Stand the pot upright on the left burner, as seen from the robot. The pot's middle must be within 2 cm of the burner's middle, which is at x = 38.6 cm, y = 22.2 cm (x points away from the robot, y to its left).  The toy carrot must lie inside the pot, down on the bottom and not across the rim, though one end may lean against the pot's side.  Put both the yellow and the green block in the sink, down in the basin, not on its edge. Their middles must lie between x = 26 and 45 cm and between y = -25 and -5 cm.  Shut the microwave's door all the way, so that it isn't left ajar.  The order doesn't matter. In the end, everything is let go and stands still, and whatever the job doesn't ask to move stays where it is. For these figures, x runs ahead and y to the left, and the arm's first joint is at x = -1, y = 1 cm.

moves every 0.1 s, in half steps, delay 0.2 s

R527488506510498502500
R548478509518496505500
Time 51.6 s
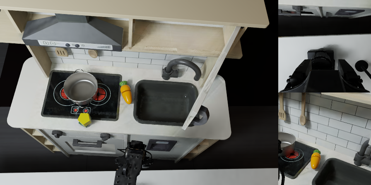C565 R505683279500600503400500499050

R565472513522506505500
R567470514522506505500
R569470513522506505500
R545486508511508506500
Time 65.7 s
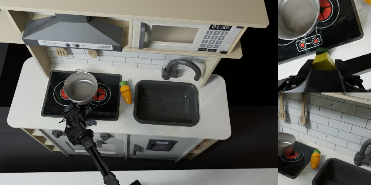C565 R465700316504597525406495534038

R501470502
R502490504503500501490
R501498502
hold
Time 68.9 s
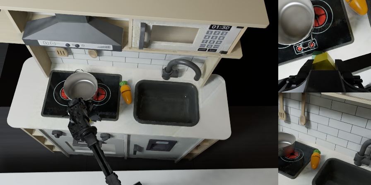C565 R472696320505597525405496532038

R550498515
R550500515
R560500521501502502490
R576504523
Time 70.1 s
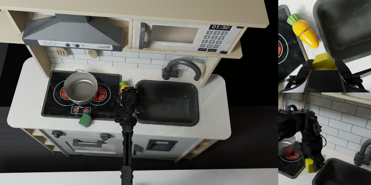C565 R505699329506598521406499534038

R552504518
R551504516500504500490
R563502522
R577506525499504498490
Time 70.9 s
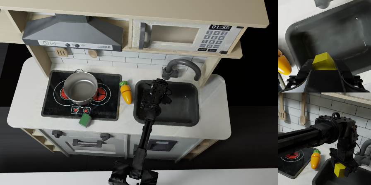C565 R527701338507598521406500535038

R550514513
R539530509
R542546512497500499490
R550556515
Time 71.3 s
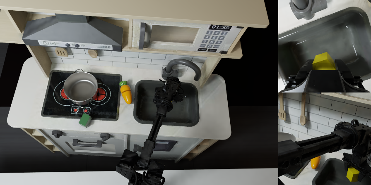C565 R537706340507598518407500536038

R535534510
R521538504
R513546505
R512550501500500500490
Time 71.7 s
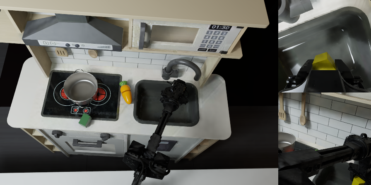C565 R543714343508598518407501537038

R509538500
R509530496497502499490
R508526494
R506524495
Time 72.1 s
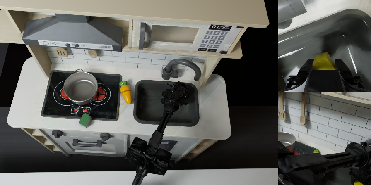C565 R544721344508598518407501537038

R508520494
R509518496497502499490
R509516496
R503504501502500499490
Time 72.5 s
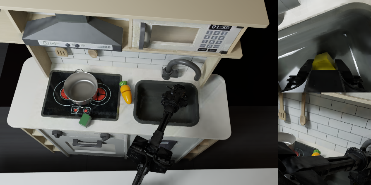C565 R545725344507598517407501538038

R500494504503498501490
R501498502502498499514
R503498501502500499513
R501498502502500499510
hold
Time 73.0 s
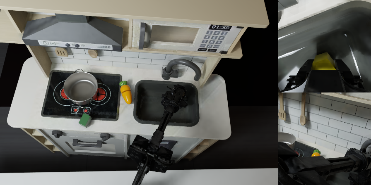C565 R545726344508598517407501538049

hold
hold
hold
hold
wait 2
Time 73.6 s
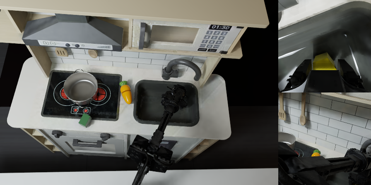C565 R545726344508598517407501538049

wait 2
R502474499
R500448500
R489418496
R481388497
R448398491
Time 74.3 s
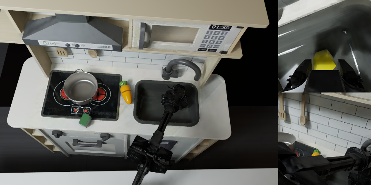C565 R544720342506599514407500538049

R419420481505502498500
R409448482
R415472481
R422480478
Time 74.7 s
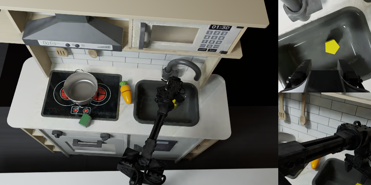C565 R533703340508598519408500540049

R448484486
R448486486
R436490480
R422486478
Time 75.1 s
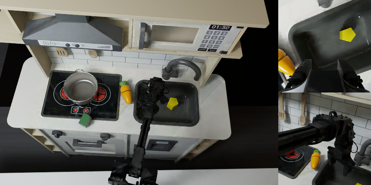C565 R522701337508598518409499540049

R447488484
R449490484
R436488478
R423488475
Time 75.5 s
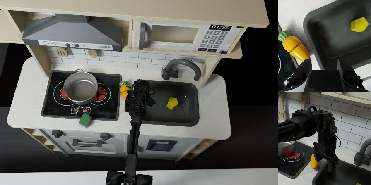C565 R510700334507598519409499541049

R447488484
R449490484498498501500
R437490478
R425488474
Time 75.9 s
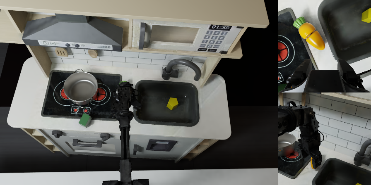C565 R499698330506598518409498541049

R448492482
R448492482
R437490478
R425490474
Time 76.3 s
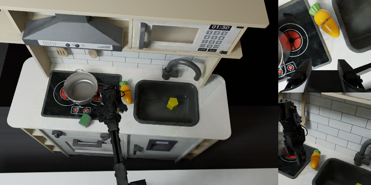C565 R487697327506598518409498542049

R448490482
R449494484
R443498482
R438500479
